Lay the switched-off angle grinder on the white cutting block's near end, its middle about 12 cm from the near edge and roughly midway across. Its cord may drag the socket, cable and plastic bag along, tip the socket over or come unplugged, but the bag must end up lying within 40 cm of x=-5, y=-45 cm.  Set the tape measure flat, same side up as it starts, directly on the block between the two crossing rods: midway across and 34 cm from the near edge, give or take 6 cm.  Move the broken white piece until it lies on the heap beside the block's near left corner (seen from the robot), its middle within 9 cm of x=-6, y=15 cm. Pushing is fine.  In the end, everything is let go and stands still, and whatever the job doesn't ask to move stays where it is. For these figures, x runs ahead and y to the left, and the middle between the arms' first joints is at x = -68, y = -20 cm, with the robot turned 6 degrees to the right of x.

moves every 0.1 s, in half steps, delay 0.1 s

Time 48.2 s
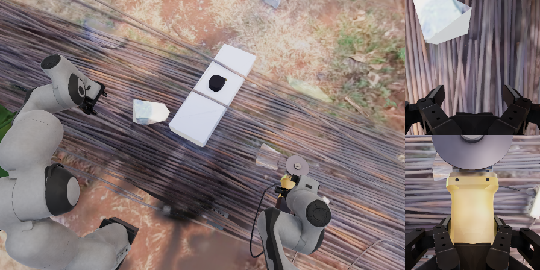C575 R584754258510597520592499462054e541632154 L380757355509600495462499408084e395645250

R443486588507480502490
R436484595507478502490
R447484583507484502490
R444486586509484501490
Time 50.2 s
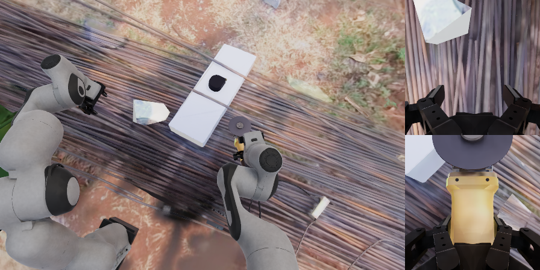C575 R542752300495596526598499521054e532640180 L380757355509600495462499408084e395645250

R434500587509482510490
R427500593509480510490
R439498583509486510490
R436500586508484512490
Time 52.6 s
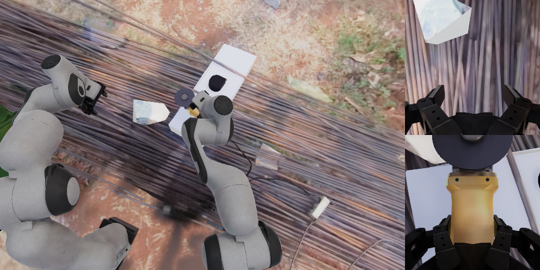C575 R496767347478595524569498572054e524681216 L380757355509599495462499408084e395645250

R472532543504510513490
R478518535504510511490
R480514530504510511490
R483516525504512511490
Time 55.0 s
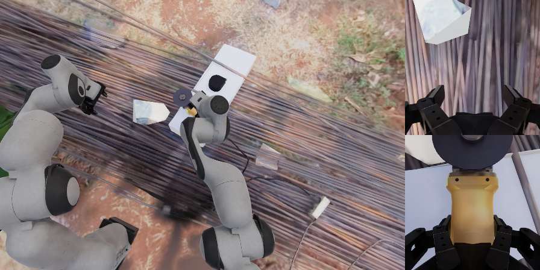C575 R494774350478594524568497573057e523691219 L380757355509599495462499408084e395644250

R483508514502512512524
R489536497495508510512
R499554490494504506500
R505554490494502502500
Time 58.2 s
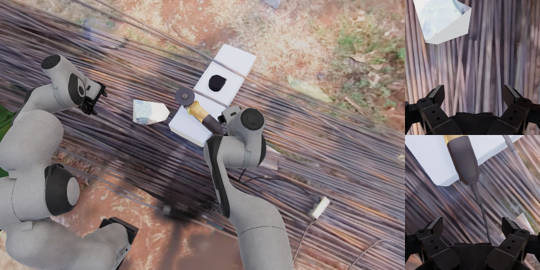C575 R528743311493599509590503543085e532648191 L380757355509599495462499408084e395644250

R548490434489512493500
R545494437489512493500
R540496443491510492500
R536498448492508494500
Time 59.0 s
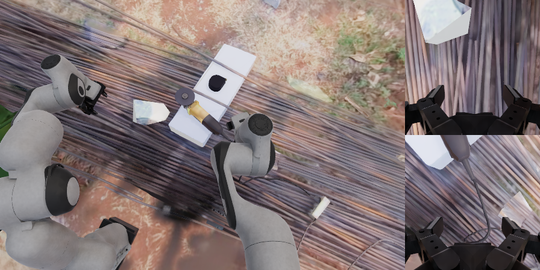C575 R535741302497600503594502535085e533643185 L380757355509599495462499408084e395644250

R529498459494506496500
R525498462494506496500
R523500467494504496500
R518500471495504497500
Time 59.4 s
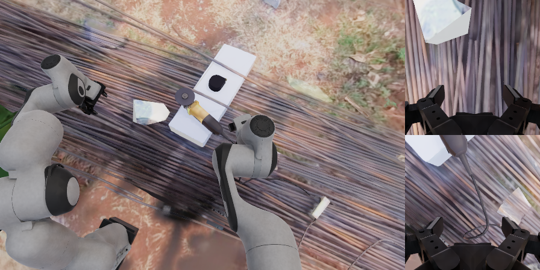C575 R537740300498600502594501534085e533643184 L380757355509599495462499408084e395644250

R517502474495504497500
R517502475497504497500
R517502475
R514502479
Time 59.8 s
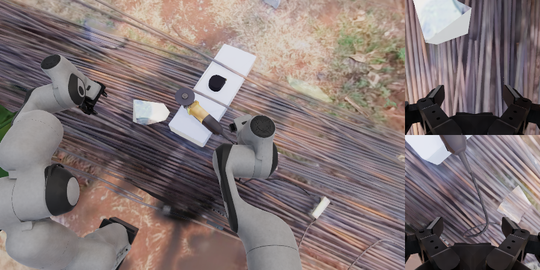C575 R538740299498600501594501533085e533642183 L380757355509599495462499408084e395644250

R510500484
R504498492
hold
hold
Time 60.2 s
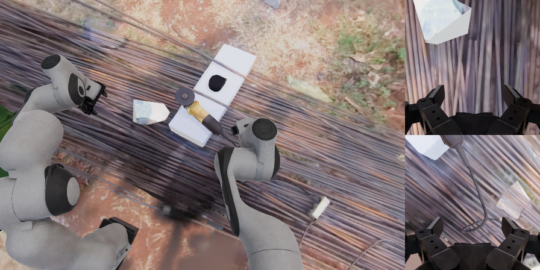C575 R540740296499600500595501532085e534641181 L380757355509599495462499408084e395644250

R497502503
R497502503
R497502503
R497502503
R497502503
R497502503
R499502503
R499502504
R499502504
R501502504
R501502504
R501502504
R501502504
R501502504
R501502504
R501502504
hold
R501500504
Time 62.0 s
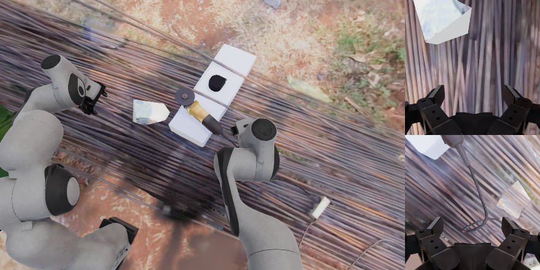C575 R539740296499600500595501532085e534641181 L380757355509600495462499408084e395644250

R501498504
R501498504
hold
hold
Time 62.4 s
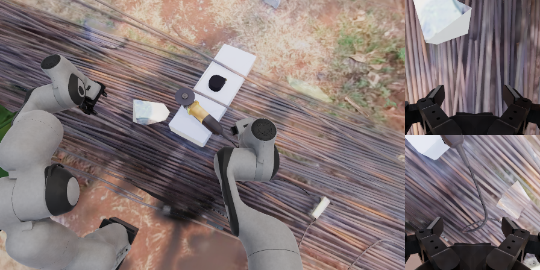C575 R539740296499600500595500532085e534641181 L380757355509600495462499408084e395644250

hold
hold
hold
hold
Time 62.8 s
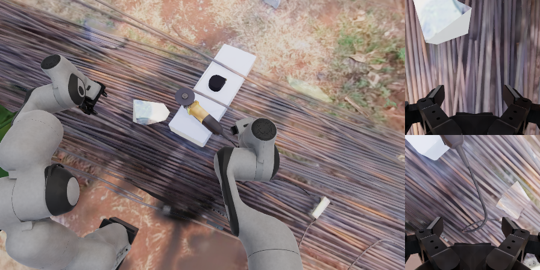C575 R539740296499600500595500532085e534641181 L380757355509600495462499408084e395644250

done
